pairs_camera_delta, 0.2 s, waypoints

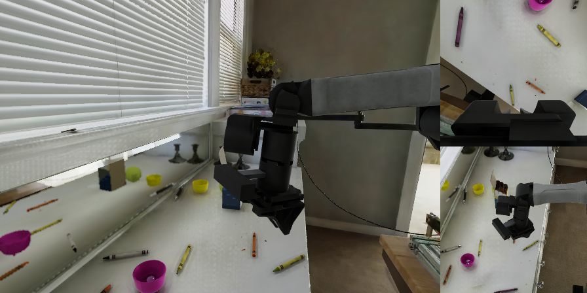R 125 157 480, -10 96 24, -45 -26 86, 22. Camera 350, 2 -98 -22

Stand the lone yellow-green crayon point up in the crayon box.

position x=-2 y=+17 z=+2 rotation rx=+0.1 ry=-2.6 rz=-4.8 grip=-1
